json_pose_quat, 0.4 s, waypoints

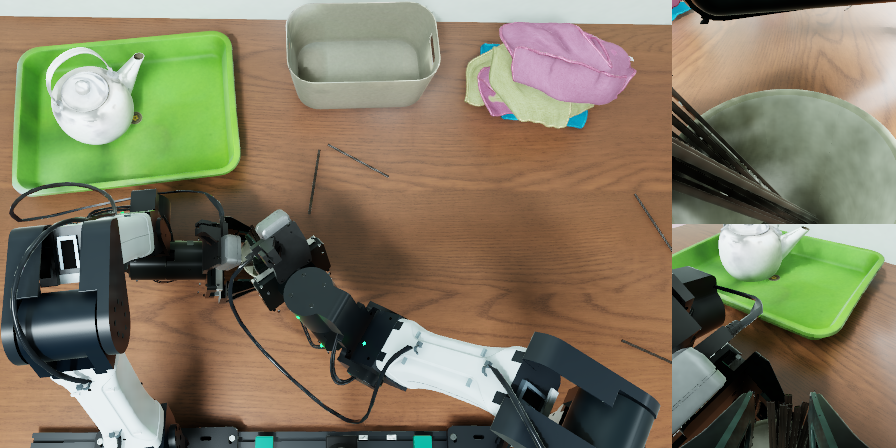R 285 117 149, 75 58 -32, 61 -79 -1, 23. L 274 118 63, 6 -97 -23, -100 -6 0, 66. Camera 44 39 904, 33 -3 -94, -1 -100 3
{"right": {"position": [0.285, 0.117, 0.149], "rotation": [0.192, -0.772, -0.258, -0.549], "gripper": 0.023}, "left": {"position": [0.274, 0.118, 0.063], "rotation": [0.423, 0.572, -0.539, 0.452], "gripper": 0.066}}

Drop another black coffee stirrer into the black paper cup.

{"right": {"position": [0.279, 0.059, 0.142], "rotation": [0.157, -0.834, -0.263, -0.458], "gripper": 0.024}, "left": {"position": [0.274, 0.118, 0.064], "rotation": [0.424, 0.572, -0.538, 0.451], "gripper": 0.065}}
